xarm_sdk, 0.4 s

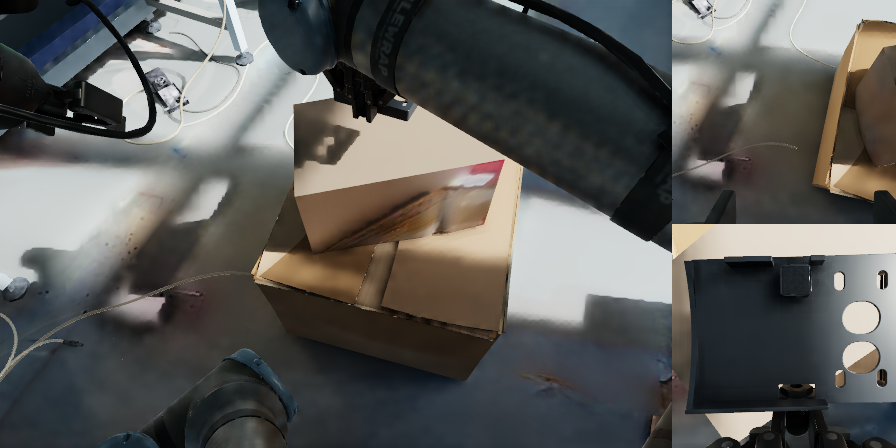R 489 34 695, 0 0 -100, -43 -90 0, 17. L 372 363 795, 46 0 -89, 0 -100 0, 87. Camera 8 9 1158, 52 10 -85, 5 -99 -9
right.set_servo_cartesian([488.9, 34.0, 695.4, 179.8, 0.1, -25.5])
right.set_gripper_position(169)
left.set_servo_cartesian([371.8, 363.1, 794.7, 179.8, -27.4, -0.2])
left.set_gripper_position(844)

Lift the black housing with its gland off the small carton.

right.set_servo_cartesian([382.5, -34.9, 704.5, 179.9, -0.4, -21.9])
right.set_gripper_position(1)
left.set_gripper_position(850)
